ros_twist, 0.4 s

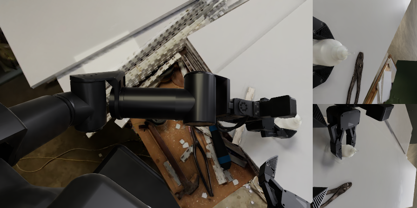R 379 -239 313, 81 9 -57, 14 -99 4, 103. L 512 -209 195, 51 -70 -50, -81 -58 -1, 47. Camera 169 23 943, 18 15 -97, 63 -78 0

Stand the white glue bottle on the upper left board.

right_twist: {linear: {x: 0.000, y: 0.000, z: 0.000}, angular: {x: 0.00, y: 0.00, z: 0.00}}
right_gripper: {position: 0.103}
left_twist: {linear: {x: -0.005, y: 0.003, z: 0.074}, angular: {x: 0.01, y: 0.01, z: 0.00}}
left_gripper: {position: 0.025}
